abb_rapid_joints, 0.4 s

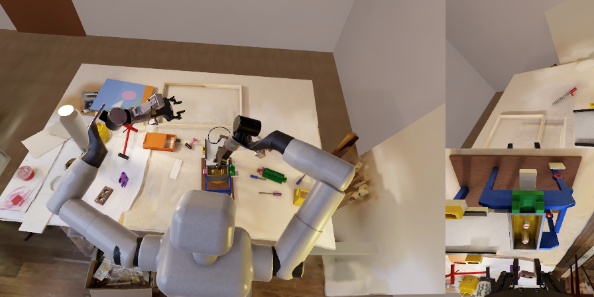R joints 133 25 -119 -92 -105 -39 -60, 381 -1 215, -4 38 -92, -99 -11 0, 21. L joints -85 64 59 -94 -48 26 -45, 541 161 357, 59 -74 -33, -77 -39 -51, 32. Camera -195 -36 1152, 57 1 -82, 6 -100 3
T_ROB_R: MoveAbsJ [133.0,25.2,-118.6,-91.8,-105.5,-39.0,-59.9], vmax, fine, tool0;
T_ROB_R: g_MoveTo 21.3;
T_ROB_L: MoveAbsJ [-85.1,63.6,58.6,-93.9,-48.0,25.6,-45.2], vmax, fine, tool0;
T_ROB_L: g_MoveTo 31.7;

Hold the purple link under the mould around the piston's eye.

T_ROB_R: g_MoveTo 22.1;
T_ROB_L: MoveAbsJ [-75.7,83.0,61.4,-105.3,-71.6,35.9,-22.6], vmax, fine, tool0;
